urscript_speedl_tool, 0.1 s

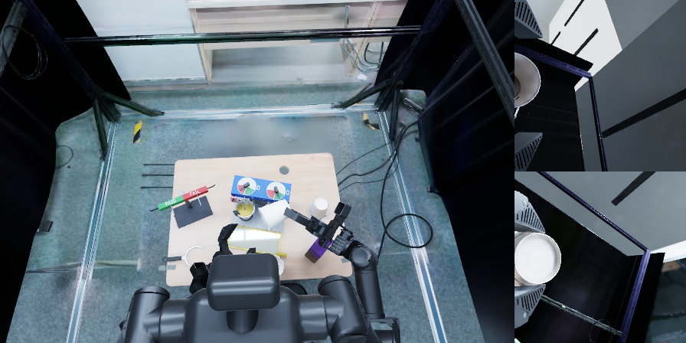R 81 999 324, -84 -43 33, -22 83 52, 64. L -45 987 241, 50 -66 56, 55 -26 -79, 106. Camera 1379, -1 91 42, 100 1 0

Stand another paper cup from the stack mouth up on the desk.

speedl(in_tool([-0.071, -0.038, 0.092, 0.35, 0.17, 0.55]), a=5) # right
rq_move(118) # right
speedl(in_tool([0.000, 0.000, 0.000, 0.00, 0.00, 0.00]), a=5) # left
rq_move(5) # left
